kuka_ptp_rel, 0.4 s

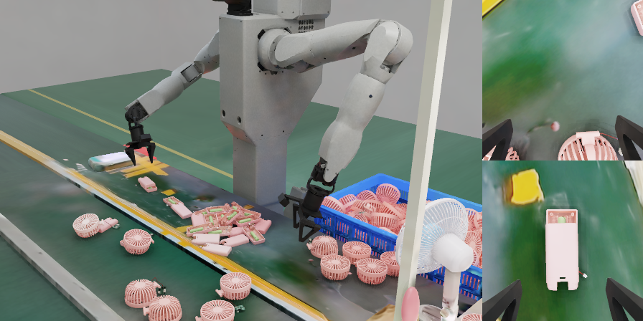R joints 5 -64 21 110 0 -19 62, 401 -295 106, 3 45 -89, 100 -4 1, 73. L joints 21 108 -85 -113 66 6 8, 223 557 99, 30 -17 -94, -48 -88 1, 89. Torso joints -275. Base. Head 21 62. Camera 1190 1745 895, -50 -79 -34, -85 53 0

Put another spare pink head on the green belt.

R: GRIP(73.2)
L: PTP_REL {A1 -2.77, A2 3.17, A3 -4.41, A4 -0.69, A5 -6.50, A6 -7.90, A7 0.71}
L: GRIP(90.0)
